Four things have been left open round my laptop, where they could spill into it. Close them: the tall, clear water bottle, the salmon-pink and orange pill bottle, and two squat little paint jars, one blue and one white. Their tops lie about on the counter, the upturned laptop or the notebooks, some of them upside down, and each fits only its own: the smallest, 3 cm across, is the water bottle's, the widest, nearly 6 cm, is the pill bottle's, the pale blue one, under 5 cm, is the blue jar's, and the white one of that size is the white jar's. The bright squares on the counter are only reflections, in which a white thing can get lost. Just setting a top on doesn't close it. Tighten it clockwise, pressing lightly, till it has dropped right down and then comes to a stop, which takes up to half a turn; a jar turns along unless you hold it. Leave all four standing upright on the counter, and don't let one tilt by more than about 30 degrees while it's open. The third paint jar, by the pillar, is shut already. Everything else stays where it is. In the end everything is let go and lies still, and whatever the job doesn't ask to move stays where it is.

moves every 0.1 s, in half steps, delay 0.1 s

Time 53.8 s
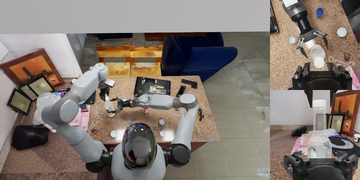C557 R444782395403522497497501600101e594723371 L447751396499600501463500407049e421644315

R526470502 L500468500500500500519
R554440503 L500438500500500500519
R570418506 L499420506502500500514
R566418502e562440463 L500424504
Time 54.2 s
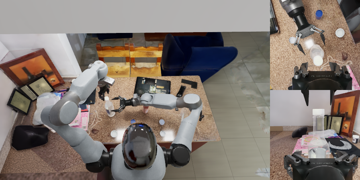C557 R453774396403523497497502600101e600718368 L447742396499600500463499407067e421644314

R538450499497512494500e541446472 L502454504491494487500
R514484501491524487500 L502482504482486476500
R501498486493512491500 L493502505485488485500e497512530
R501498488 L493500505496496498500e511498509
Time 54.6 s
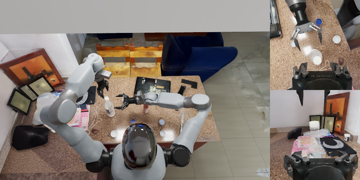C557 R457768396404528506508505600101e607711363 L448737396510599492469495405068e420645316

hold
hold
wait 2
L504502498499498494500e488504501
L523506492494490477500e466516501
